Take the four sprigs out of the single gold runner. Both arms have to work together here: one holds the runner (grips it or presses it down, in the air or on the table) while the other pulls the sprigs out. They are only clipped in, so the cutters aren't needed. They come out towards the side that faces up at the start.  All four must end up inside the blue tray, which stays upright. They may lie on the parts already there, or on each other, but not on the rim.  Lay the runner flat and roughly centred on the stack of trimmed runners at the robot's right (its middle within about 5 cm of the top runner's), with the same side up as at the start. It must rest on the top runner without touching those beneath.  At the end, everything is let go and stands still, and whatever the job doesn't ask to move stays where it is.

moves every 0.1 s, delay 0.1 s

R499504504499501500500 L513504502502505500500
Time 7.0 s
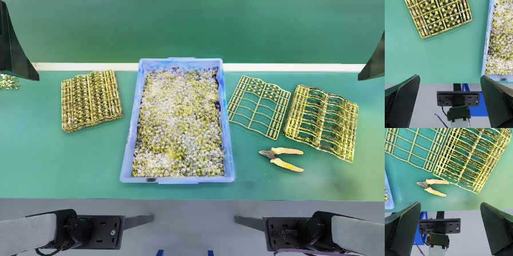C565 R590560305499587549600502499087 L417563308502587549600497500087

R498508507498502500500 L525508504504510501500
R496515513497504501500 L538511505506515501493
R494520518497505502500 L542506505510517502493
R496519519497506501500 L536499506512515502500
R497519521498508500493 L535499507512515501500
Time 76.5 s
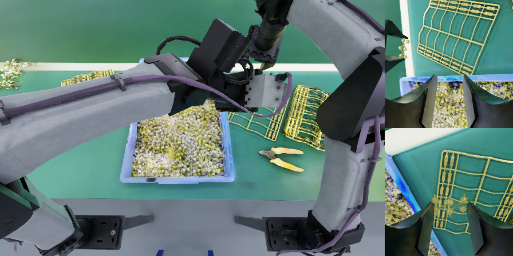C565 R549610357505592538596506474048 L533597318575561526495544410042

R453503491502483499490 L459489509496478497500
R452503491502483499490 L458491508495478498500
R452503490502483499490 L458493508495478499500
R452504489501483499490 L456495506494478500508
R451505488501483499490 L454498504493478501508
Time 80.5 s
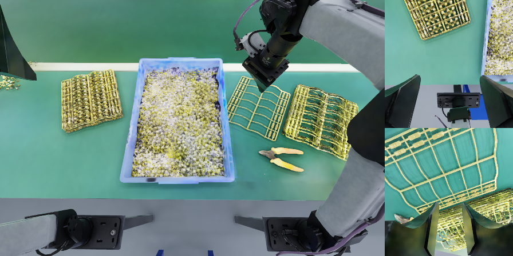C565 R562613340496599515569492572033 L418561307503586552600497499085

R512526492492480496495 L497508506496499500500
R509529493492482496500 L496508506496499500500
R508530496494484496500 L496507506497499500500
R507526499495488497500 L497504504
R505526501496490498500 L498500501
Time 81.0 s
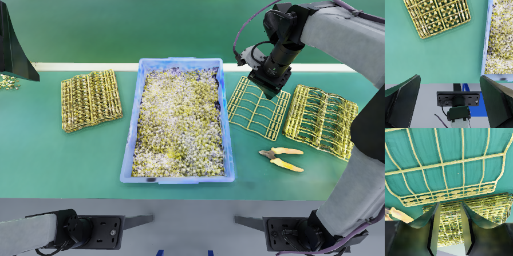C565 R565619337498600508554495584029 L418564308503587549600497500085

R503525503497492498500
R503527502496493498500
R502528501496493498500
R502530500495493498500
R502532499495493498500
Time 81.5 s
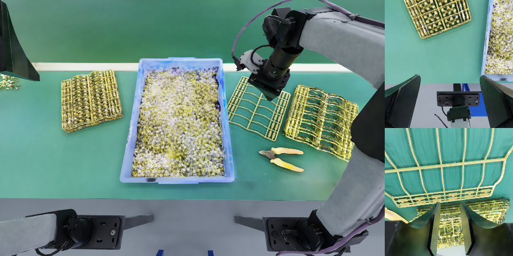C565 R566620338498600508549494587029 L418564308503587549600497500085

R502530500495494498500
R502528500495496498500
R501525500495497498500
R501525499495497498500
R501525499494497498500
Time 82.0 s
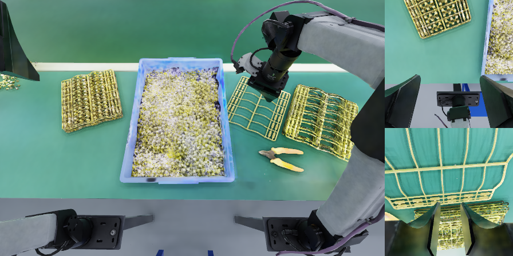C565 R566622338498600508546494588029 L418563308503587549600497500085

R501524499494497498500
R501521498495498498500
R501511499
R501502500
hold
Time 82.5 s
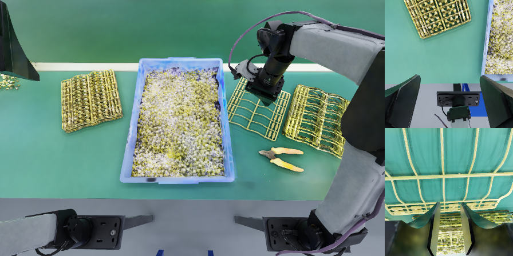C565 R566628338499600504544497590029 L418563308503587549600497500085

hold
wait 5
R499508497
R498517495
R498523495500502500500
R498522501502502501500
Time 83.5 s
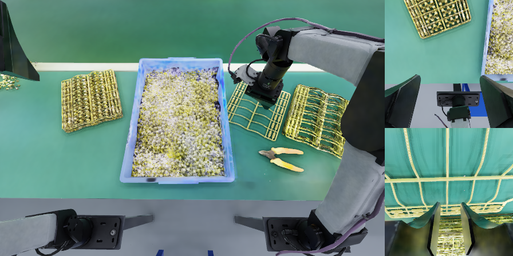C565 R567633335500600501544499590029 L418563308503587549600497500085

R498518505503502501500
R498517506503502501500
R498514504
R498511503
R499511502500502500495
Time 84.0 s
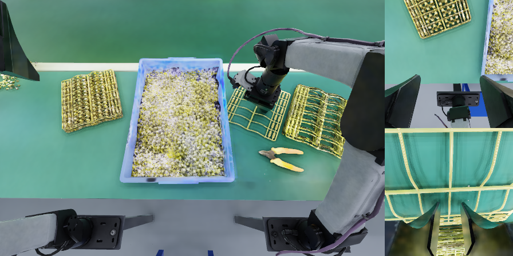C565 R567636336500600503544497590029 L418563308503587549600497500085

R499510502500502500495
R499510502
R499510502
R499510502
R499510502
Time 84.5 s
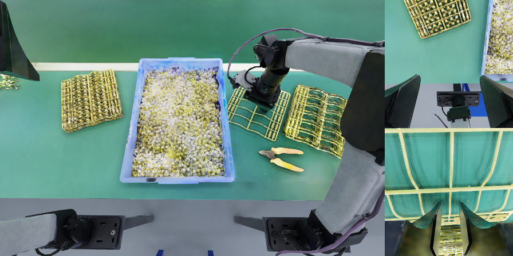C565 R567636336500600503545497589025 L418563308503587549600497500085

R499510502500502500476
R499510502500501501476
R499509503500501500488
R499509502
R499509502
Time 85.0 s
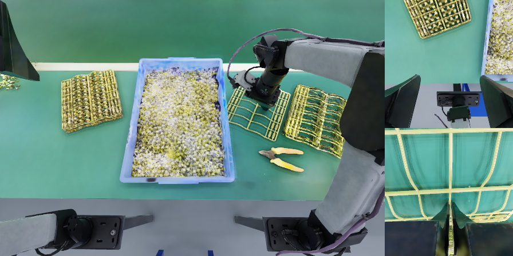C565 R567637336500600503545497589002 L418563308503587549600497500085

R499509502
R500499504
R500489505
R501484508499501498499
R502479509497501495499
R505473508495501491499
R508469503491501488499
R510467498489501486499
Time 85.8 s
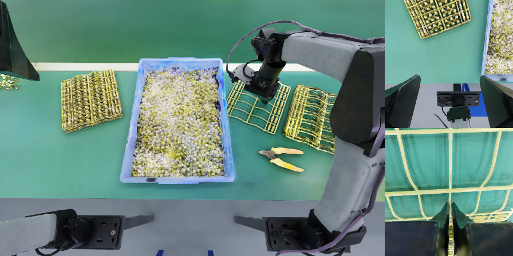C565 R567634344506600505546493589002 L418563308503587549600497500085

R512467494487501486499
R517468487488501488499
R521467484489501491499
R524465478492501496499
R525464479495500501499
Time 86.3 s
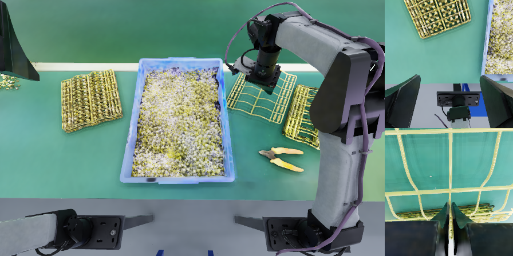C565 R570627347516599500545493589002 L418563308503587549600497500085

R526462477498500507499
R524455475502499512499
R515449478507498515499
R505449484510497517499
R498459493510496513499
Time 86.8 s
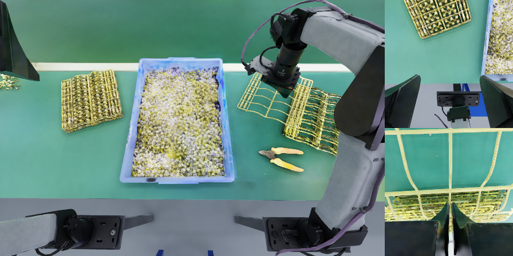C565 R581621339508600498548498587002 L418563308503587549600497500085

R494471497507496509499
R494478498504496506499
R495479497503497505499
R496478497503498504499
R496478497503498504499
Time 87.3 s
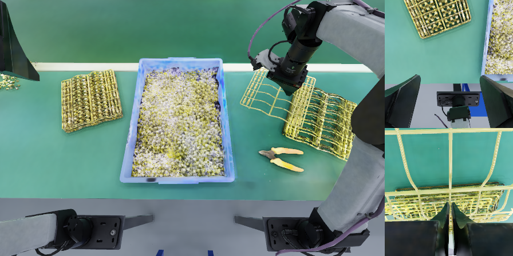C565 R580619339503600501547498588002 L418563308503587549600497500085

R497478497503498503499
R499480496503499502499
R500487496
R501495495
R501502496
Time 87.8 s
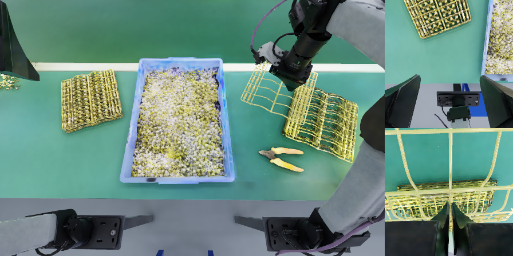C565 R579613339500600506545495589002 L418563308503587549600497500085

R501503498
R500503500
R501503501
R501503501
R500503501
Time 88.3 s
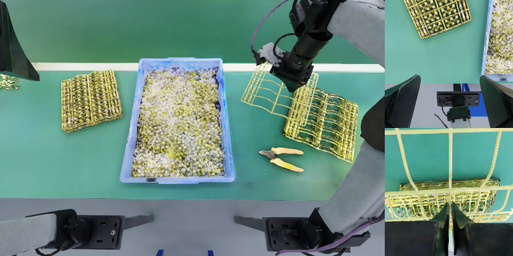C565 R580613339500600505546496589002 L418563308503587549600497500085

R500503501
R500502501
R500502501
R500502501
R500503501
R500503501
R500503501
R511503493
R523503485
R534503476498499499499
R538496474
R537486479506497499499
R525483488508496499499
R526486488507495499499
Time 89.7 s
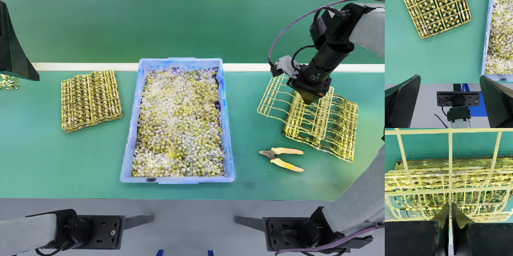C565 R593616328500600497548503588002 L418563308503587549600497500085

R528491486505495499499
R534494479504496499499
R527493484505496499499
R526493485506496499499
R527495486506495499499
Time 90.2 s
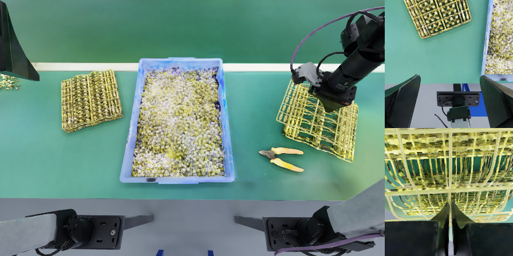C565 R606615320501600497547502588002 L418563308503587549600497500085

R527497485505495499499
R522507489505496499499
R512516496505496499499
R503521501506496499499
R501521505506496499499
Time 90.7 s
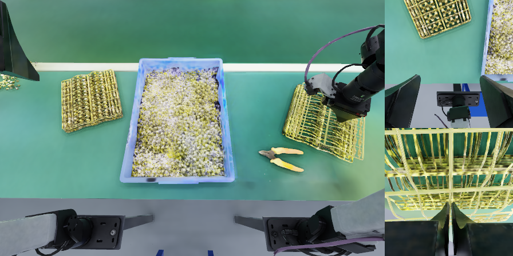C565 R614621313500600496545504589002 L418563308503587549600497500085

R501518508507497498499
R502515509506498499499
R501511507505499499499
R500507505504499499499
R500506502503499500517
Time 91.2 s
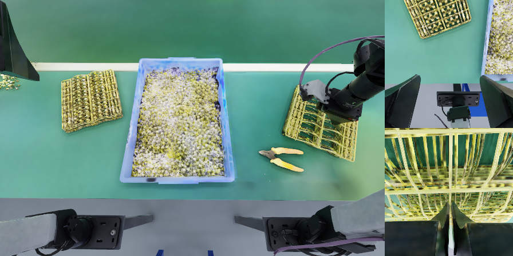C565 R614625315501600499544500590002 L418563308503587549600497500085

R499506502503499500517
R499505502502499500513
R499505502
R499503502
R499502501
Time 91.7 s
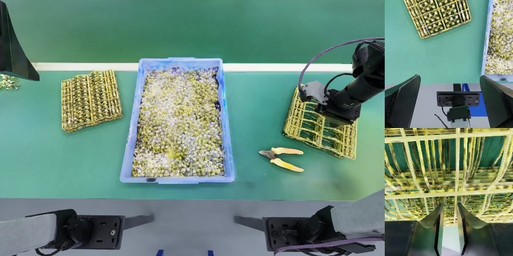C565 R614626315501600500544499590018 L418563308503587549600497500085

R500488503505499499500
R501475504509499497500
R502458506514500495500
R502444507518500494500
R502434505521500493520
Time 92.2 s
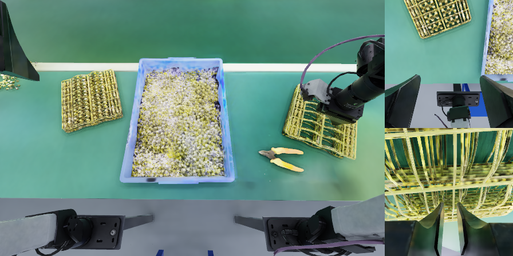C565 R614621316504600508543491590018 L418563308503587549600497500085

R501431502522500492520
R500443499518500494520
R500456498513501495508
R500476498507501497505
R501488499503501499500
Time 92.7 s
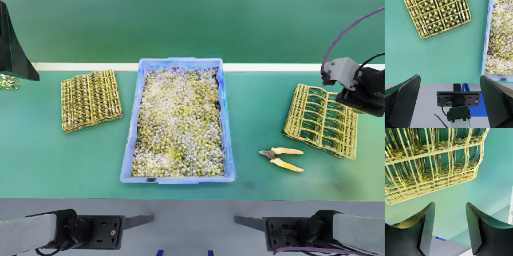C565 R614599316511594532541466585045 L418563308503587549600497500085

R501491499
R501491499
R501491499
R501491499
R501492499
R500492499
R500494499
R500496500
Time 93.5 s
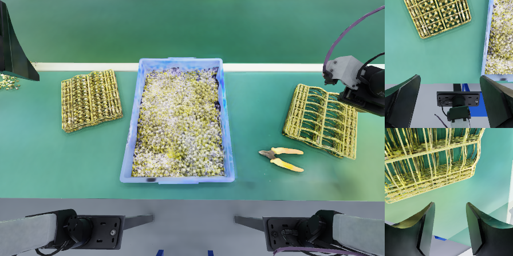C565 R614598316512593533541465584045 L418563308503587549600497500085

R500498500
hold
hold
hold
hold
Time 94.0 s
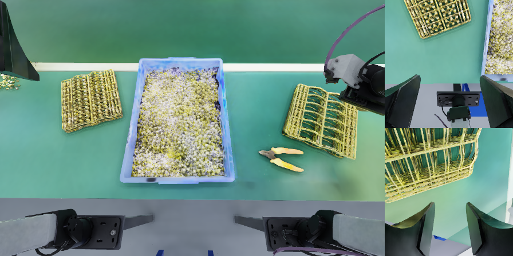C565 R614597317512593534541464584045 L418563308503587549600497500085

hold
hold
hold
hold
hold
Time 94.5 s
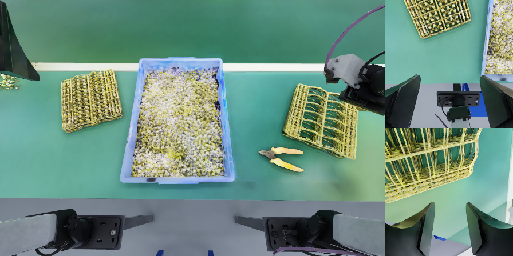C565 R614597317512593534541464584045 L418563308503587549600497500085

hold
hold
hold
hold
hold
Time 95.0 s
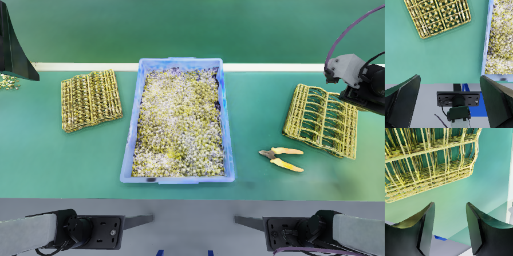C565 R614597316512593534541464584045 L418563308503587549600497500085

done
